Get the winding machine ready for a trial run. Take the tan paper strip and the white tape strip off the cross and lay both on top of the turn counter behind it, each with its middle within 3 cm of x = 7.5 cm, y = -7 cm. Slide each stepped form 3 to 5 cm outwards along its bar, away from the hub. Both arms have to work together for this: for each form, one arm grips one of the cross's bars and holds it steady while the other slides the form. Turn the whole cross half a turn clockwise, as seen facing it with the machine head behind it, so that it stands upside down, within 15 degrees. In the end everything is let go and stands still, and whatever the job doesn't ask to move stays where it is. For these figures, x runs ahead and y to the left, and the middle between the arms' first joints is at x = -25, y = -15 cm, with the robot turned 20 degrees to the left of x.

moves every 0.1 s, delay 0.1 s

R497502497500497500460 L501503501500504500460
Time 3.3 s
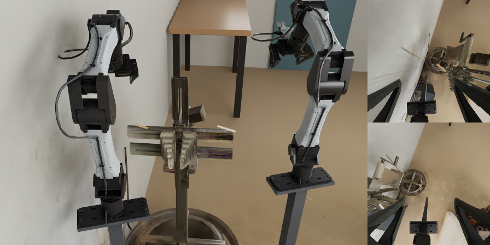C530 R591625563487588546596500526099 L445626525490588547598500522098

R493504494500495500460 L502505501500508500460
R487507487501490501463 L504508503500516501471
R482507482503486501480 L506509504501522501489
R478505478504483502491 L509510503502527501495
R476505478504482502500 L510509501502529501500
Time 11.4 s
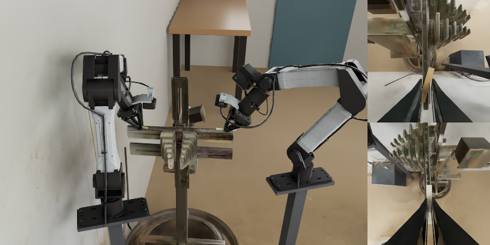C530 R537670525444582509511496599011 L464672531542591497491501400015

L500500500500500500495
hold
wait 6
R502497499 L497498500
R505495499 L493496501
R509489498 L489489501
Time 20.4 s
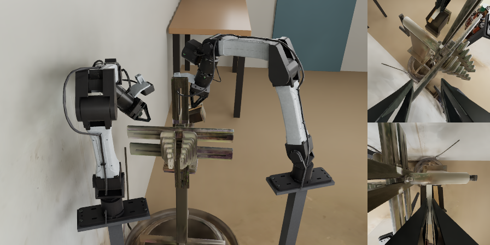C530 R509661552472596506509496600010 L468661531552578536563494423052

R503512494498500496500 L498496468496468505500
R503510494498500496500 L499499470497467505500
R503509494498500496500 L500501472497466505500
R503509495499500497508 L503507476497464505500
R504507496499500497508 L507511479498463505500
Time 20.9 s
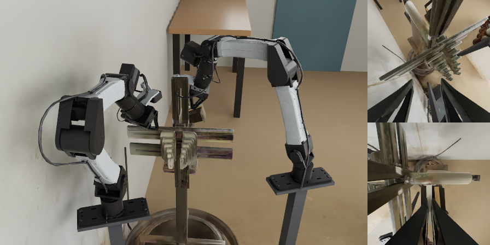C530 R509663551473596506509497600011 L475662515537582543582493443052

R503504498499500498505 L498508490499469505500
R502497500 L498507497502469504500
R501494500 L505510499503470504500
R500491501 L512513496503472504500
R506481502502500505500 L509515501503472504500
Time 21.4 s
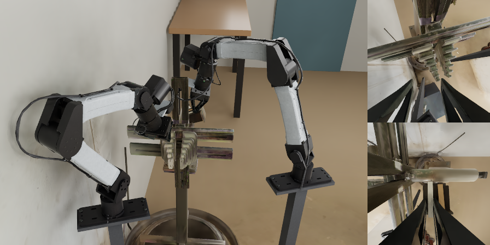C530 R511665550477597504509498600017 L484669507521587545594495465052

R512470502503500509500 L508513505505473503500
R520460497503500514500 L501510510506479502500
R524449494503500518500 L495505512507484501500
R523445491504499521500 L491501514507489501500
R511447484503497519523 L492502513506493502500
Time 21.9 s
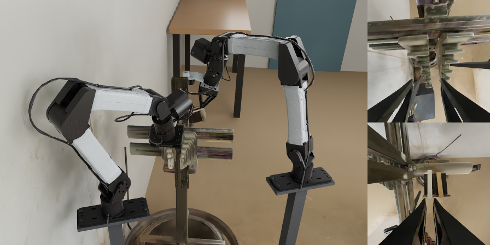C530 R518657549470595506511498599017 L490676506509588547599497486052

R500450479502497517523 L492503513505495502500
R493452475501497515511 L492504513505496503500
R493462480501498511500 L491501511505496503500
R488456480502499512500 L490502511505497503500
R485450479502499513500 L491502513505497503500
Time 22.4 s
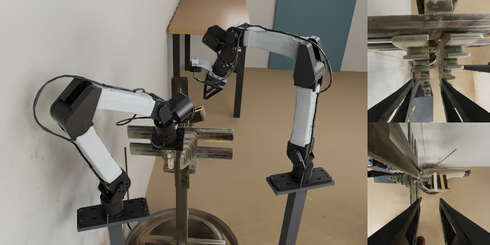C530 R519645542458590506510498599040 L490680508509587548599497488052

R482444476502500514500 L491504514504497503500
R487452482502500513500 L491502512504498504500
R480461486502501510500 L491502511504499504500
R473468489501501508500 L492502511504499503500
R467472490501501507500 L492503511504499503500
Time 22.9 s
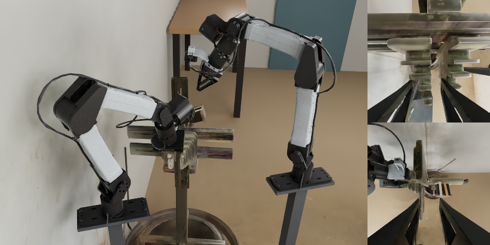C530 R510631534448585507509497600040 L490683511508587549599496490052

R476484496500502504500 L492501509503499504500
R481491500501502502500 L492500508503499504500
R482491503502502503500 L493499509503499503500
R482491503502501503500 L493498509504499502500
R484492503502501503500 L494498508504500502500
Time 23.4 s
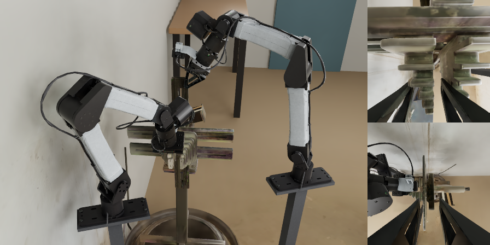C530 R501631533448585507509498600040 L490685512507587549599497490052

R486491503502501504500 L494498507503500502500
R489489503502500504500 L494497507503500503500
R489489503502500504500 L494497507503499502500
R489489503502500505500 L495496506503499502500
R489491502502500504500 L495495506503499502500
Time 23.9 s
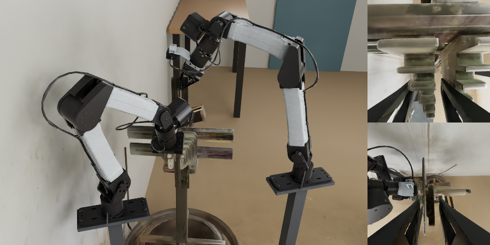C530 R498632534449586507510498600040 L490686512507587549599498490052

R488491503502500504500 L495495506503499502500
R490490503502500504500 L495495506503499502500
R493489503502500504500 L495495506503499502500
R495487502502500505500 L496495505503499502500
R496486502502500505500 L497495505503500501500
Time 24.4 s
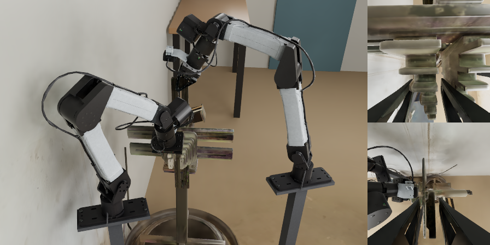C530 R496633534449586506510498600040 L489686513506587549599499490052

R496486502502500505500 L498496504
R496486502502500505500 L499496503
R497488501502500504500 L500497501
R499492500501500503500 L501497501
R500494500 L501498500
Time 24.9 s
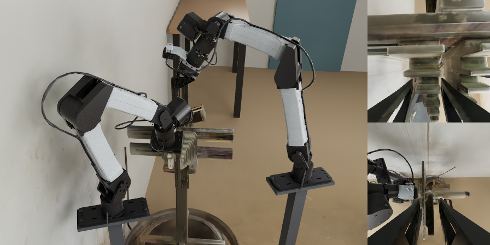C530 R495631534447584508510497599040 L488685514505586551599500490052

R501495500
R501496499
R501496499
R501496499
R501496499
R501497499
R501496499
R501497499
R501497499
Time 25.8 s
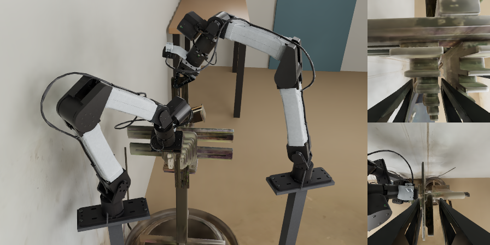C530 R495630534446584508510497599040 L488685514506586551599499490052

R501498500
hold
hold
hold
R500501500500500500469 L500500500500499500475
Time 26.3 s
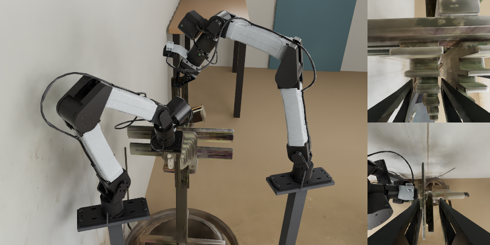C530 R495630534446583508510497599040 L488685514506586551599499490052

R500501500500500500469 L500500500500499500475
R500501500500500500487 L500500500500499500487
L500500500500499500493
L500500500500499500493
L500500500500500500493
L495500501
L490500501
L483500501
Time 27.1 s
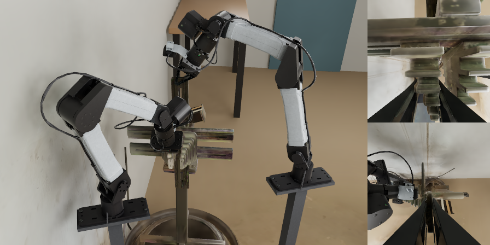C530 R495630535445583509510496599012 L488685514506586551600499490034

L477501502
L475501502
L481500501
L483500501
L483500501
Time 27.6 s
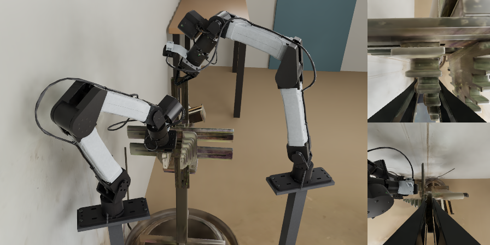C530 R494630535445583509510496599012 L483685514507586551599497490034

L482500501
L483500501
L483500501
L483500501
L486500501
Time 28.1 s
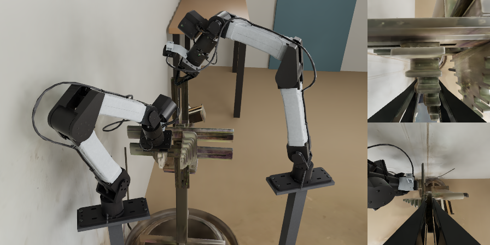C530 R494630535445583509510496599012 L480685515507586551599497490034

L489500501
L491500500
L492500500
L492500500
L492500500
L492500500
L492500500
L492500500
L496500500
L500500499
L500500500500499502519
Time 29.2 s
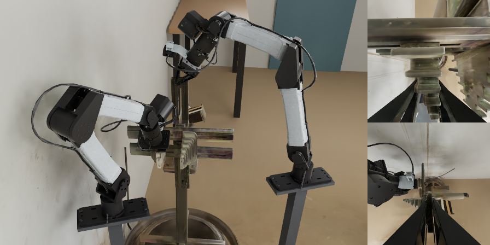C530 R494630535445583509510496599012 L478685515508586551599497490034

L499500500500499502519
L499500500500500502512
hold
hold
hold
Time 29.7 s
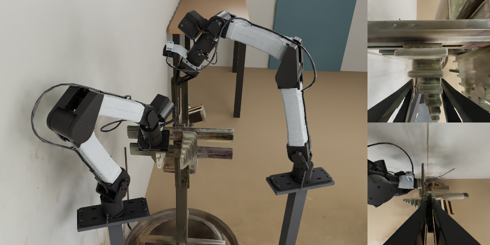C530 R494630535445583509510496599012 L478685515506585552600498491051

L500493495
L500486491
L503469487
L506454486504499497500
L519457489505498496500
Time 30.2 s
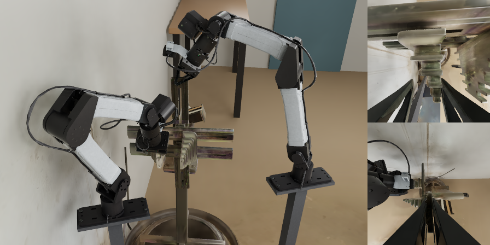C530 R494630535445583509510496599012 L477680508503588547599503488051

L531467493505497495500
L531479495504496496500
L533488497502495497500
L536492500502495498500
L541494501502495498500
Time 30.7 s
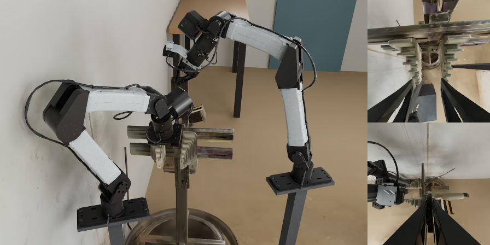C530 R494630535445583509510496599012 L491672504506587550599501486051

L527495502502495498500
L522505508502495498500
L523514515502496498500
L520513513502498498500
L512517514
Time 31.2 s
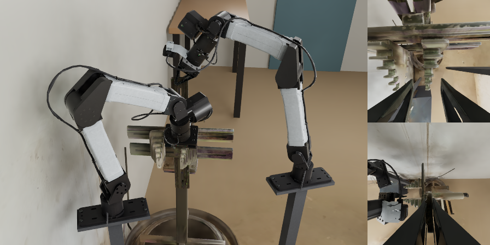C530 R494630535445583509510496599012 L501677507504586550599502490051

L507521519
L500526516
L492528510497500505500
L494518505498501504500
L496512502498502503500
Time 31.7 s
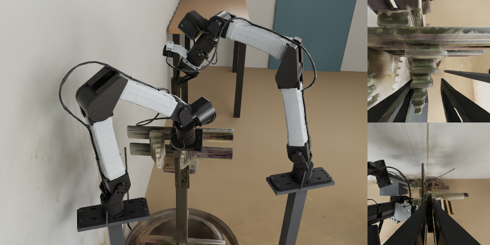C530 R494630535445583509510496599012 L505682513506584553600498492051

L495509500498502502500
L495508500498502502500
L496508499498501502500
L496508499
L497506499498501501474
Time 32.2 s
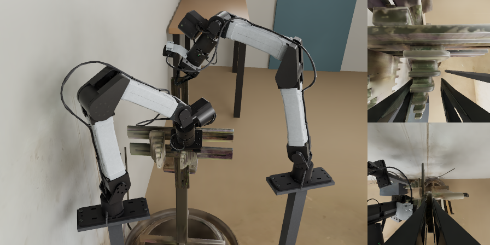C530 R494630535445583509510496599012 L504683513505585553600499491051

L498504499499501501474
L500502500499501500487
L500501500499501500494
L500501499499501500494
L500501499499501500494
L504501499499501500504
L508501499
L516501498
L523501498
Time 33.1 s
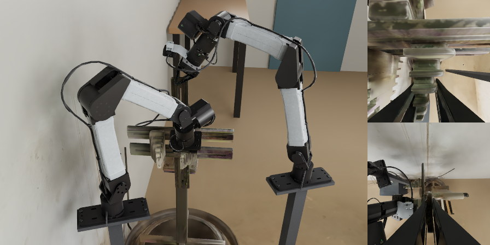C530 R495630535445583509510496599012 L503684513504585552600500491032

L528501498
L530500498
L528500498
L522501498
L521500499
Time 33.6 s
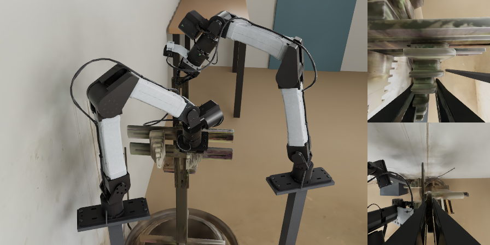C530 R495630534445583509510497599012 L509684512503586552600502492032

L521501499
L523500499
L523501498
L523501498
L520501499
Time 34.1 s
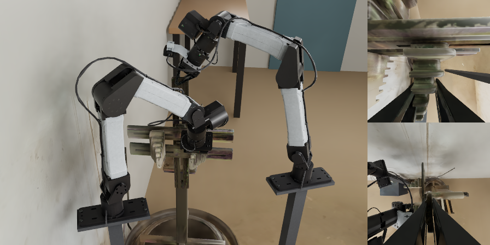C530 R495630534445583509510497599012 L512684512503586552600502492032

L517501499
L515501499
L515501499
L515501499
L514501499
L514501499
L514501500
L514501499
L506501500
L497501501
L497501501500501498521
L499501500500502499521
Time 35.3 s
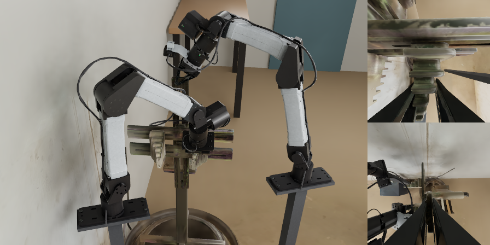C530 R495630534445583509510497599012 L513685512504585552600500491040

L499499499500501500513
L501497500
L501497500
L500497500
L500489495
L499481490
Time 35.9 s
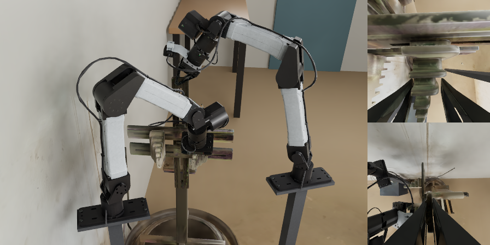C530 R495630534445583509510497599012 L513685511504586551599501490052

L499468484
L504456481502499496500
L509454486504498493500
R508499499500500499500 L507451490506502491500
R517498498 L501451491506506491500
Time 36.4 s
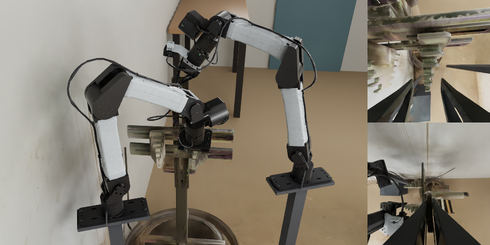C530 R495630534445583509510497599012 L510675504504587549599503487052

R520498498500500498500 L499456493506507492500
R534500496500500497500 L500461496506511493500
R547500495500500496500 L498468497506514495500
R556501494499500495500 L496471497505516496500
R557504494500500495500 L493476498505518496500
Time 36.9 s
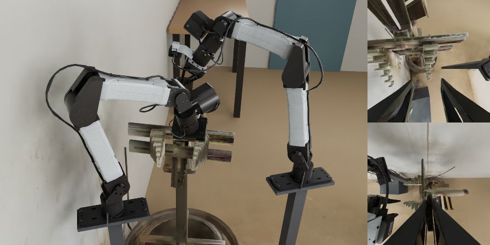C530 R501630534446584508510497599012 L509663502517583553597496476052

R557506493500500495500 L492483500504518497500
R556508493500500495500 L491486499504519498500
R554512493500500497500 L493487498504519498500
R554515493 L493487498504520498500
R553517493 L494487498504520498500
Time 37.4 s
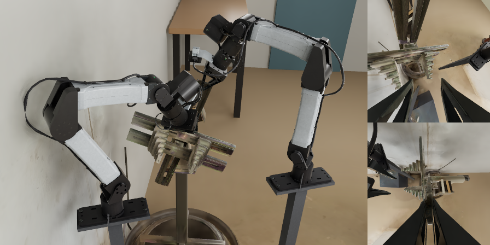C530 R520635532450586508509497599012 L504655503534577553589491456052

R550521494501500500500 L494487497504521498488
R548524494501500502500 L496487496504521497488
R547527494501500502500 L497487496503521497494
R546531494501500501500 L498487497503522497500
R544534494501500501500 L498486497504523496500
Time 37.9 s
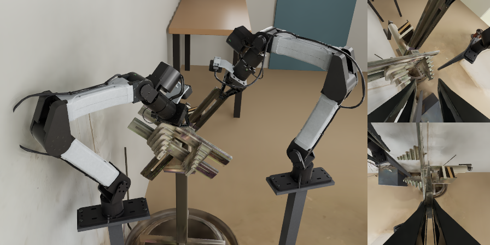C530 R535643531445583508509497600012 L499650505546573549579491439041

R542536495500500500500 L499485496504523496500
R540541495500500500500 L501483496505524495500
R537544495501500500500 L502483497505524494500
R536546495501500499500 L502480498505524494500
R534551496500500497500 L504478499505525493500
